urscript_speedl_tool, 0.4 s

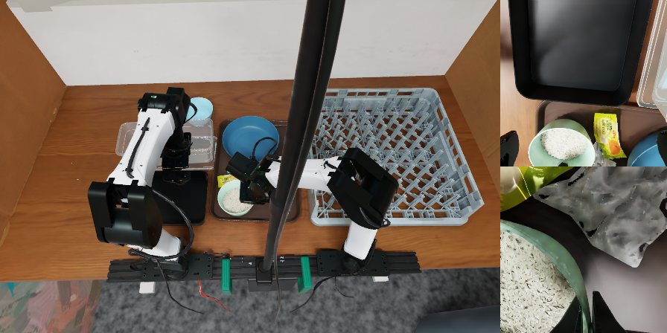R 1 863 379, -12 98 17, 99 13 -3, 5. L -203 719 412, -6 100 -2, -8 1 100, 91. Camera 914, -1 87 50, 100 1 0

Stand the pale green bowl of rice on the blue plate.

speedl(in_tool([0.008, -0.006, -0.048, -0.02, -0.01, 0.01]), a=5) # right
rq_move(254) # right
speedl(in_tool([0.000, 0.001, 0.001, 0.00, 0.00, 0.00]), a=5) # left
rq_move(1) # left
